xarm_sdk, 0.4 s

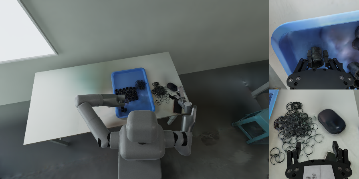R 459 -333 111, 78 21 -59, 25 -97 -1, 70. L 343 154 34, 0 0 -100, 100 3 0, 26. Camera -148 35 1336, 48 0 -88, -1 -100 -1
right.set_servo_cartesian([459.2, -333.4, 111.2, -179.1, -53.8, 13.9])
right.set_gripper_position(850)
left.set_servo_cartesian([342.7, 153.5, 33.6, 179.9, -0.2, 91.6])
left.set_gripper_position(319)

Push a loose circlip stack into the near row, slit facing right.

left.set_servo_cartesian([343.0, 142.1, 33.3, 179.9, -0.2, 91.5])
left.set_gripper_position(310)
